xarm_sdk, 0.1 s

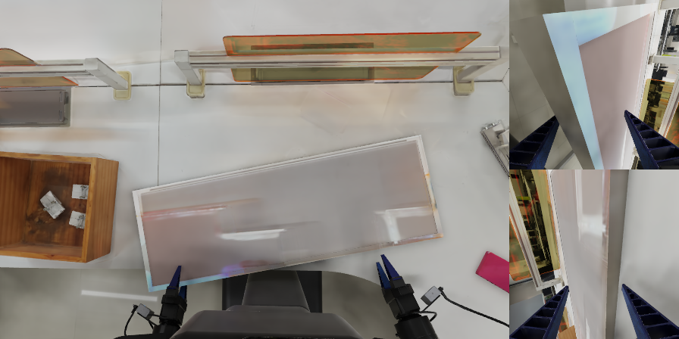R 89 -335 66, 85 18 -50, -49 -10 -86, 71. L 32 272 9, 84 -1 -55, 55 0 84, 85. Camera 304 3 1011, 6 4 -100, 0 -100 -4
right.set_servo_cartesian([88.7, -334.7, 66.2, -120.2, 0.0, -78.1])
right.set_gripper_position(588)
left.set_servo_cartesian([31.7, 272.3, 9.0, 123.3, 0.5, 89.6])
left.set_gripper_position(696)

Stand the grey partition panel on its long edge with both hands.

right.set_servo_cartesian([88.8, -334.8, 66.3, -120.2, 0.0, -78.0])
right.set_gripper_position(593)
left.set_servo_cartesian([38.0, 274.1, 9.9, 122.9, 0.5, 89.6])
left.set_gripper_position(371)
